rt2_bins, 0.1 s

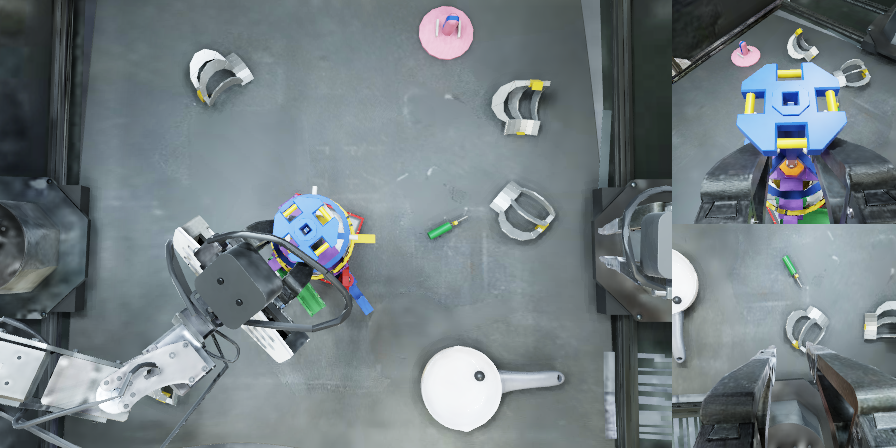R 3 -276 240, 2 42 -91, 100 0 2, 22. L 13 36 244, 59 -65 -48, -74 -67 -1, 19. Camera -4 6 721, 6 0 -100, 0 -100 0

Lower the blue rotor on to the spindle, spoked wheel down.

0 128 128 128 128 128 128 161 128 128 126 128 128 128 255
